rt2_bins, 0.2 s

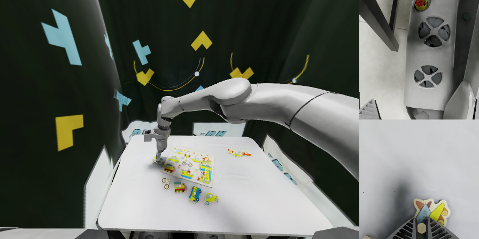R 361 156 30, -4 20 -98, 98 18 0, 11. L -117 216 -151, 24 -1 -97, 12 -99 4, 119. Base. Camera -118 24 598, 86 -1 -51, -1 -100 1

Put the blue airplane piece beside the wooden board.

0 130 129 126 128 126 130 255 128 128 128 128 128 128 1 128 128 128
